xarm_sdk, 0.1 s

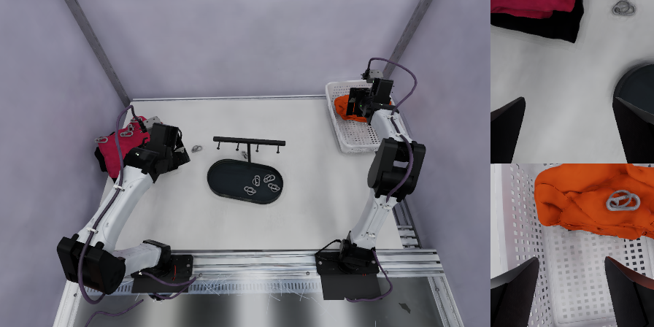R 551 -419 154, 82 -7 -57, -7 -100 4, 62. L 289 275 205, 64 26 -72, 42 -91 5, 84. Camera -177 13 955, 52 1 -86, -1 -100 -2
right.set_servo_cartesian([550.8, -418.6, 153.8, 176.5, -54.9, -0.9])
right.set_gripper_position(624)
left.set_servo_cartesian([289.4, 274.5, 205.1, 176.4, -43.6, 27.4])
left.set_gripper_position(850)

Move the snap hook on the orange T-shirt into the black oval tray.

right.set_servo_cartesian([601.6, -464.2, 164.3, 176.9, -59.7, 3.3])
right.set_gripper_position(633)
left.set_servo_cartesian([289.4, 274.6, 205.3, 176.4, -43.6, 27.3])
